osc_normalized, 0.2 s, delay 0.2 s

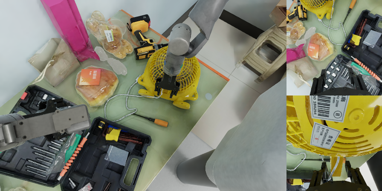R 307 -83 104, -8 20 -98, -89 -46 -2, 42. L 409 218 321, 11 -49 -86, -74 54 -40, 49. Camera 175 201 758, 27 -31 -91, -76 -65 0

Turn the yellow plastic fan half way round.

[0.007, -0.019, 0.085, -0.002, -0.001, 0.002, -0.27, 0.000, 0.000, 0.000, 0.000, 0.000, 0.000, -0.39]
